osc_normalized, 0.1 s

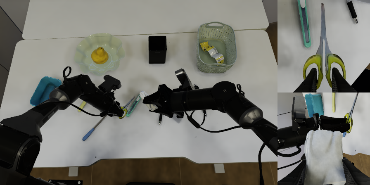R 262 4 235, 9 87 -49, -26 -45 -85, 37. L 279 122 103, -5 -43 -90, -54 -75 39, 16. Camera 8 1 887, 41 6 -91, 4 -100 -5

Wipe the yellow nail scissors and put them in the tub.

[-0.019, 0.027, -0.001, 0.003, 0.005, 0.014, 1.00, -0.043, -0.002, 0.019, -0.032, 0.012, 0.006, 1.00]
